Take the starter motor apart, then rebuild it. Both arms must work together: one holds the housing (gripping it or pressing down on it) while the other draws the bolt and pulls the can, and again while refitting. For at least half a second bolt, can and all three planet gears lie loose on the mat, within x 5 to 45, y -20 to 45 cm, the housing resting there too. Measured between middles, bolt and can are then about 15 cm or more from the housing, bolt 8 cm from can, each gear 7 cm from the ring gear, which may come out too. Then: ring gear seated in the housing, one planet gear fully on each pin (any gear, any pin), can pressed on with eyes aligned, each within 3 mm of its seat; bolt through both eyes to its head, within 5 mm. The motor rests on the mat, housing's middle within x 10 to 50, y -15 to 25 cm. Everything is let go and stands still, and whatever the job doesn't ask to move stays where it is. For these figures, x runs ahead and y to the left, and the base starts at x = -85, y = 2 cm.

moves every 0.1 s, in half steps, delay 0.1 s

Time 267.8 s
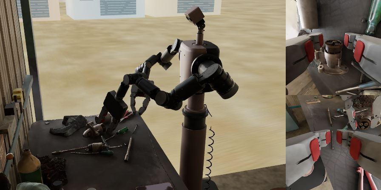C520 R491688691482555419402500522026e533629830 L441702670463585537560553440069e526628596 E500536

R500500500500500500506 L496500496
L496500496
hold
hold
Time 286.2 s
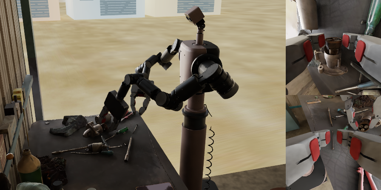C520 R491688691482555418402500521030e533629830 L442702671462585537560553440047e527629596 E500536

hold
hold
hold
hold
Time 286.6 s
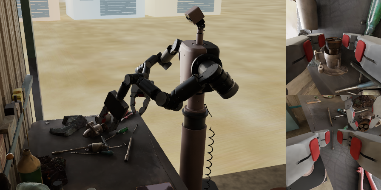C520 R491688691482555418402500521027e533629830 L442702671462585537560553440047e527629596 E500536

hold
R500500500500500500507
R500500500500500500505
hold
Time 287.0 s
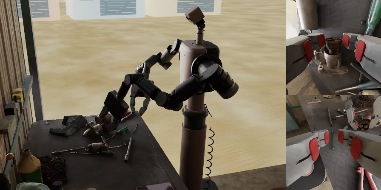C520 R491688691482555418402500521033e533629830 L442702671462585537560553440047e527629596 E500536

hold
hold
hold
R500500500500500500506
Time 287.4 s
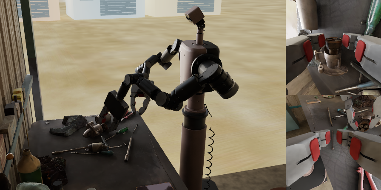C520 R491688691482555418402500521025e533629830 L442702671462585537560553440047e527629596 E500536

R500500500500500500506
hold
hold
hold
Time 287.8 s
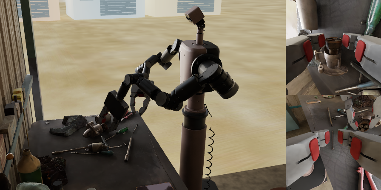C520 R491688691482555418402500521028e533629830 L442702671462585537560553440047e527629596 E500536

hold
R500500500500500500506
R500500500500500500505
hold
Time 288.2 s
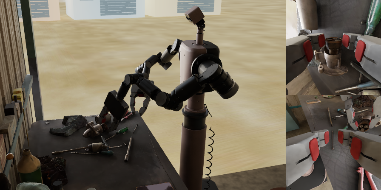C520 R491688691482555418402500521033e533629830 L442702671462585537560553440047e527629596 E500536

L500500500500500500519
L500500500500500500519
hold
R500500500500500500506
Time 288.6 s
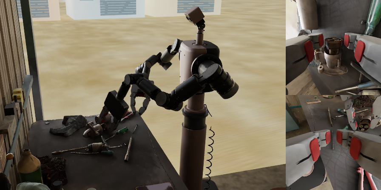C520 R491688691482555418402500521027e533629830 L442702671462585537560553440064e527629596 E500536

R500500500500500500505
R500500500
hold
hold
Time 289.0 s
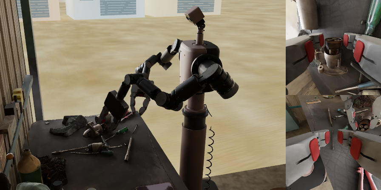C520 R491688691482555418402500521028e533629830 L442702671462585537560553440063e527629596 E500536

hold
R500502502500500500506
R500500500500500500506
hold
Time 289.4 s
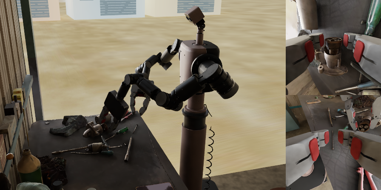C520 R491688691482555418402499521033e533629830 L442702671462585537560553440063e527629596 E500536

hold
hold
hold
R500500500500500500505
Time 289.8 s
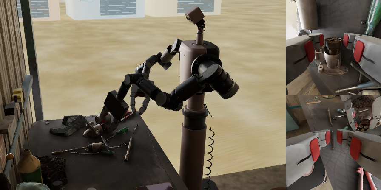C520 R491688691482555418402499521025e533629830 L442702671462585537560553440063e527629596 E500536

R500500500500500500506
hold
hold
hold
